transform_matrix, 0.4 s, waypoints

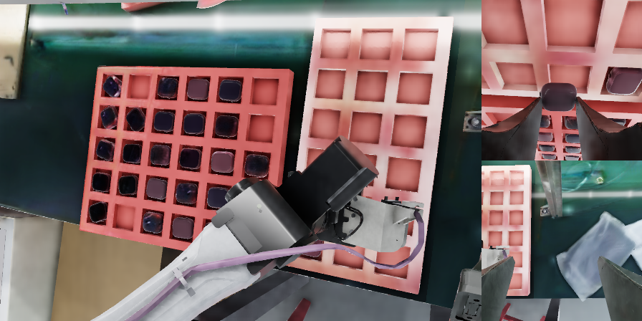R 269 -252 307, 82 -1 -57, -2 -100 -2, 87. L 279 3 62, 6 -5 -100, -100 1 -6, 35. Camera 319 -169 723, 1 40 -92, 12 -91 -40
right matrix: 0.569 -0.020 0.822 0.269 -0.024 -1.000 -0.008 -0.252 0.822 -0.015 -0.569 0.307; gripper: 0.087
left matrix: -0.009 -0.998 0.063 0.279 -0.999 0.006 -0.047 0.003 0.047 -0.063 -0.997 0.062; gripper: 0.035

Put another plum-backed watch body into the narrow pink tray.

right matrix: 0.568 -0.020 0.823 0.269 -0.023 -1.000 -0.008 -0.252 0.822 -0.015 -0.569 0.307
left matrix: -0.003 -0.998 0.058 0.274 -0.999 0.000 -0.042 0.002 0.042 -0.058 -0.997 0.057; gripper: 0.024
